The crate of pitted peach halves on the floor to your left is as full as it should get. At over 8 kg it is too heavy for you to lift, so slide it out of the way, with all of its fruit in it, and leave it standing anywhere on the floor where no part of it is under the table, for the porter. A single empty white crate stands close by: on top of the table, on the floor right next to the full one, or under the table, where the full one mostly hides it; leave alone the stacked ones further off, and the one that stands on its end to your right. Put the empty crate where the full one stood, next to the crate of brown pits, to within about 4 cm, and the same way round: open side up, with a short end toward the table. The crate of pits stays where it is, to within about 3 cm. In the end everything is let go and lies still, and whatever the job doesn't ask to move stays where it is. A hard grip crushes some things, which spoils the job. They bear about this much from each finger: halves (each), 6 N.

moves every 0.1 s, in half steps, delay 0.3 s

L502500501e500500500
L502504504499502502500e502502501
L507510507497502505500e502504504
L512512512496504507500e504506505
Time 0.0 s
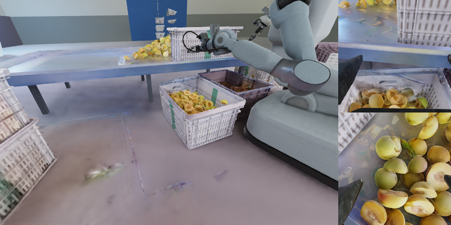C531 R677537608460584537562495578101e761418532 L541539507466528590593498536102e626548379

L518516516496506507500e505508508
L521518520496508510500e504510509
L525522525493510512500e504510512
L530526528492512514500e503512514
L535528531492514514500e507512516
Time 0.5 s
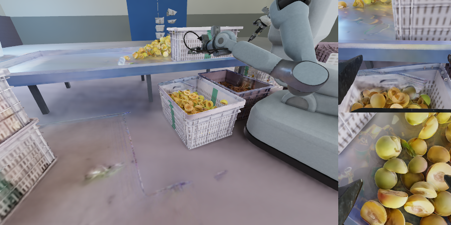C531 R677537608460584537562495578101e761418532 L543543510467529590594505533101e627549380

L541534532491514515500e509514515
L543536533489516519500e508514517
L551540536487518518500e509514520
L554540538486520519500e508516521
L559542538486522519500e508516521
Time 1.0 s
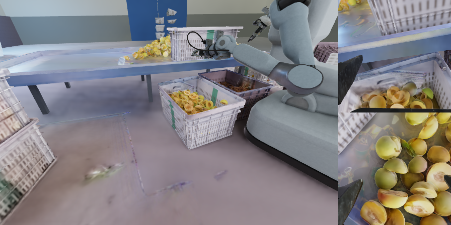C531 R677537608460584537562495578101e761418532 L551551516472534590595521522101e629552383

L561544538485522521500e511516521
L563546534484524523500e511516523
L566546534484524523500e511516523
L565546533483524525500e509516524
L567546529480526525500e508516526
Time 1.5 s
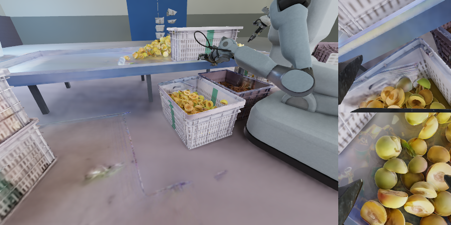C531 R677537608460584537562495578101e761418532 L566564525482544588590544497101e631557389

L564544525480526525500e507516528
L559542522480526525500e507516528
L556542520480524525500e508516529
L549538516479522527500e508516529
L547536512479522527500e507514528
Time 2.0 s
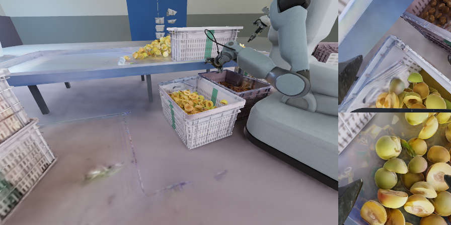C531 R677537608460584537562495578101e761418532 L579576530488556582576559471101e633560394

L539530510479522527500e504514528
L532526505479520527500e506514529
L525520506480518525500e507512528
L521516504480516525500e505512526
L513510501482514526500e504510524
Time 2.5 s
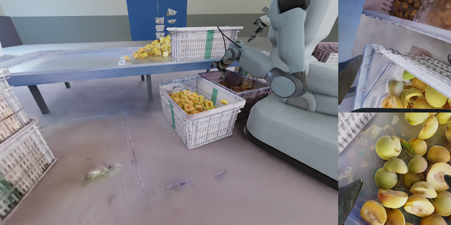C531 R677537608460584537562495578101e761418532 L588586532486569571551566446101e635564401

L512506500483512525500e506508520
L507502500484510523500e506508520
L504498500487510520500e505506519
L501494498487508520500e504506517
L499494494489506519500e504506517
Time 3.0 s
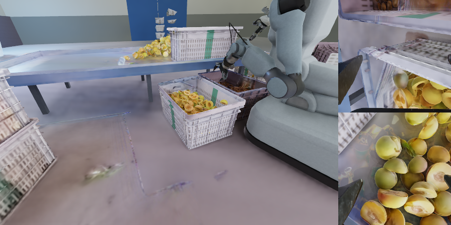C531 R677537608460584537562495578101e761418532 L591590531476577560528564428101e636566407

L500490500491504515500e504506517
L497492498492502514500e503504514
L499490502494504510500e503504511
L501494498496502507500e500502507
L500494500e501502503
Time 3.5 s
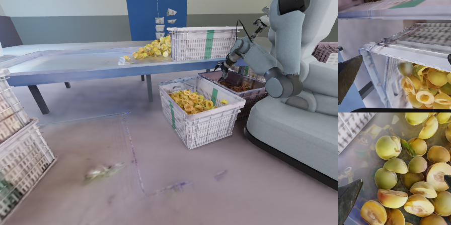C531 R677537608460584537562495578101e761418532 L589589529466578552514559421101e637568411

Le501500503
hold
hold
hold
hold
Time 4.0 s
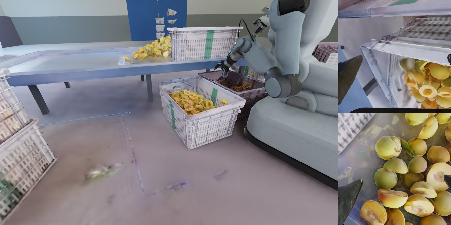C531 R677537608460584537562495578101e761418532 L589588529463578551510558419101e637568411

L492526498499500502500
L484552495498498503500
L481572486495496504500e451488461
L481572486495496504500e439488462
L473544486494498506500
L466516486
L463500487498498503500e462494489
L459498487499496506500e461494490
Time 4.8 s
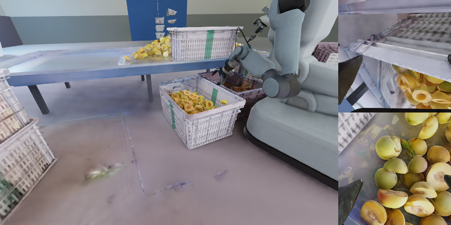C531 R677537608460584537562495578101e761418532 L585601527459577548510556418101e630566405

L456496484496494510500
L453494481496494510500
L451492477496492510500
L447492475497492512500
L445492475497492512500e477492488
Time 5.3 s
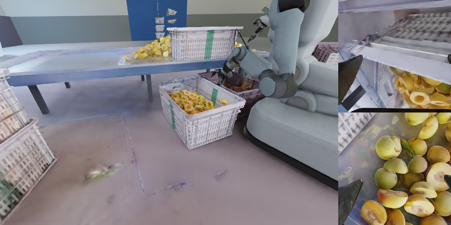C531 R677537608460584537562495578101e761418532 L584601527461578549510556418101e625565403

L446492474495492511500e474492489
L438490471495492511500e476494490
L440492472495492511500
L443492474497492512500
L449490476498492511500
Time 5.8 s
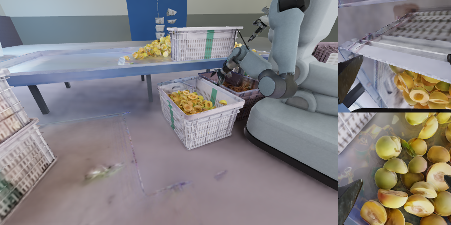C531 R677537608460584537562495578101e761418532 L582601525459578548510556418100e623564402

L449492476496492510500
L447492475496492510500
L446490474496492510500
L447490475495492511500
L447490475497492512500
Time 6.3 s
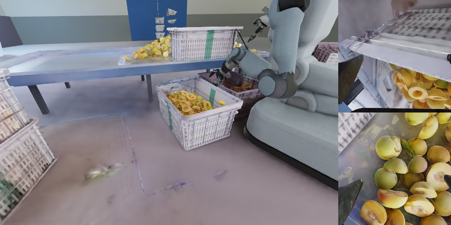C531 R677537608460584537562495578101e761418532 L579600523457577547511556418100e622563401

L449490476498494511500
L447488475496494510500
L447488472495492511500
L448486473497492512500
L449488476498492511500
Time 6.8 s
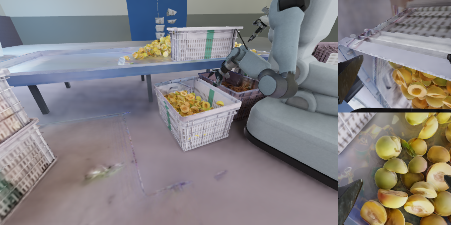C531 R677537608460584537562495578101e761418532 L576600521456577546511556418100e622563399

L447488475496492510500e505498496
L447488475496492510500e507498497
L447488475498492511500
L449486476498494511500
L450486474496494510500
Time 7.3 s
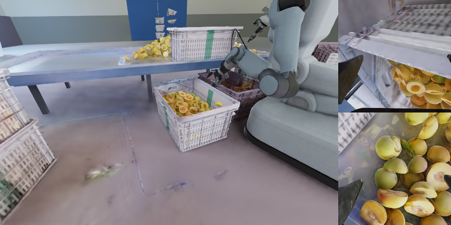C531 R677537608460584537562495578101e761418532 L573600518454577545511555417100e622562398

L448486473496494510500
L447486475498494511500
L449488476499494509500
L450488474498494508500e504496493
L450488474496494510500e506498494
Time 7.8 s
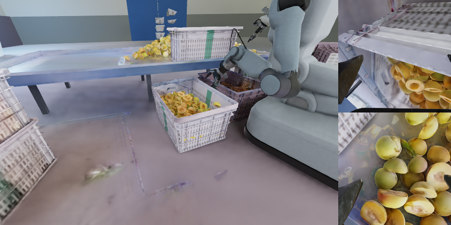C531 R677537608460584537562495578101e761418532 L571599516453577544511555417101e622561396

L448486473496494510500
L450486474498494508500
L448486473499494509500
L447486475498494511500
L448486473496494510500
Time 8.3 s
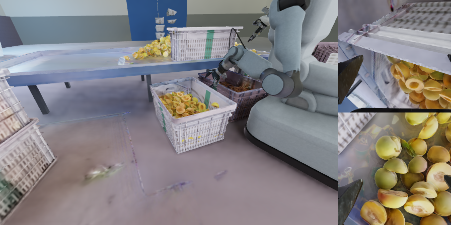C531 R677537608460584537562495578101e761418532 L568598514454577544511555417101e623560395

L448486473496494510500
L448486473496494510500e501496494
L448486473496494510500e503496495
L448486473499492509500
L448486473499492509500
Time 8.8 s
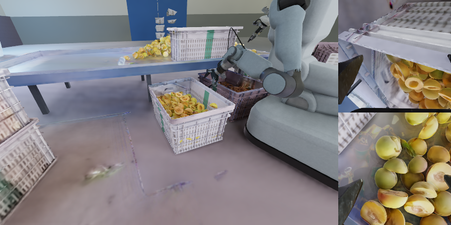C531 R677537608460584537562495578101e761418532 L566598512454577544511555417101e622559393

L454488476496494510500
L455488477496494510500
L459486479496494510500
L460486478496494510500
L500500500500500500500
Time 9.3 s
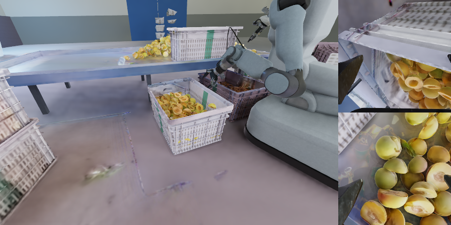C531 R677537608460584537562495578101e761418532 L564597511453576545511555417101e623559392

L500500500
L497500498
L495500497
L495498497
L495498497
L495500497
L494500499
L494500499
L497500498
L497500498
L496498500
L494508522499496506500
L492518544496492510500
L491524560496490510500
L498524564496492510500
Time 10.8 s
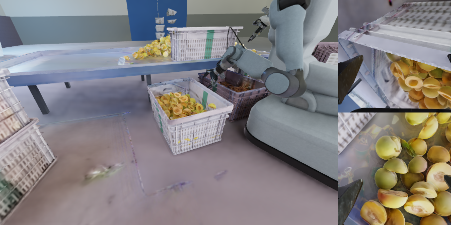C531 R677537608460584537562495578101e761418532 L563598511452576544511555417101e623560394

L504548543
L512570519
L510572499e484492483
L511574497e480492483
L506576501
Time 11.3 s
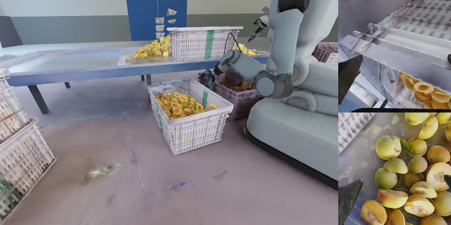C531 R677537608460584537562495578101e761418532 L560604522443572539512554417101e623566406

L506580499
L500578496
L499576494
L493546493e480496495
L488518493e475494492
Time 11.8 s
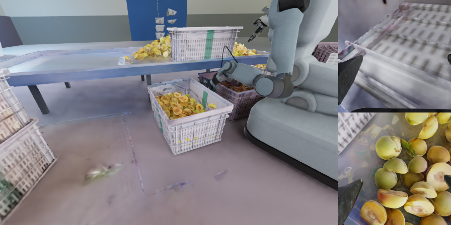C531 R677537608460584537562495578101e761418532 L559621521443572539512554417101e621565404

L484498495
L479494492501500503500
L473492486
L468490483499496506500
L463490480499494506500
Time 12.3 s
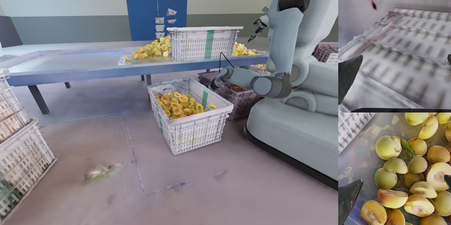C531 R677537608460584537562495578101e761418532 L558629520445574539512554416101e619564402

L458488477498494508500
L451488472498494508500
L446486469496494510500
L439486462495494511500
L435486458497496512500
